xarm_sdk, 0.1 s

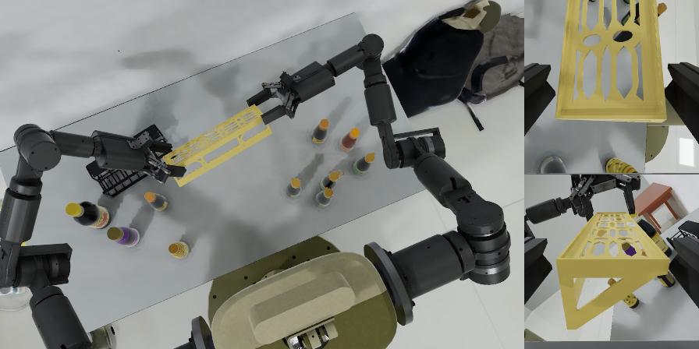R 468 -98 313, -14 99 0, 73 10 -67, 78. L 434 120 307, -26 -67 -69, -88 -14 46, 74. Camera 121 34 1503, 17 -7 -98, -39 -92 0
right.set_servo_cartesian([468.1, -97.7, 313.3, -90.0, -47.9, 8.0])
right.set_gripper_position(850)
left.set_servo_cartesian([433.6, 120.2, 307.5, 146.2, -33.8, -60.7])
left.set_gripper_position(808)

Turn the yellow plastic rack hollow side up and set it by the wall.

right.set_servo_cartesian([467.8, -95.4, 313.2, -90.0, -47.6, 8.1])
left.set_servo_cartesian([433.7, 120.1, 307.5, 146.2, -33.8, -60.7])
left.set_gripper_position(565)
